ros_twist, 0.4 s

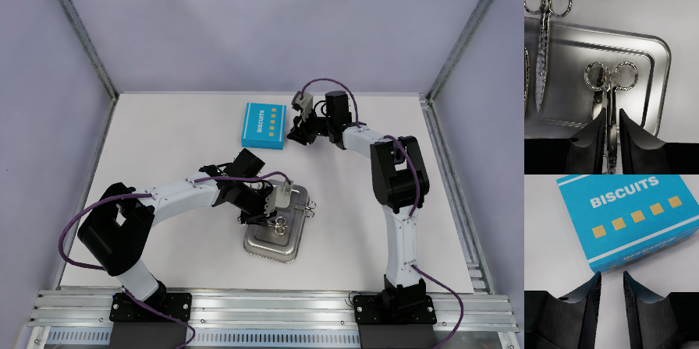R 526 -62 74, 42 80 -43, 89 -46 0, 22. L 212 15 87, -10 -66 -74, -99 12 3, 12. Camera -180 18 965, 52 1 -85, 1 -100 -1

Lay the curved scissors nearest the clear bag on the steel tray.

right_twist: {linear: {x: 0.001, y: 0.003, z: 0.002}, angular: {x: 0.01, y: -0.01, z: 0.00}}
right_gripper: {position: 0.022}
left_twist: {linear: {x: -0.044, y: -0.063, z: -0.026}, angular: {x: 0.01, y: -0.01, z: -0.17}}
left_gripper: {position: 0.000}
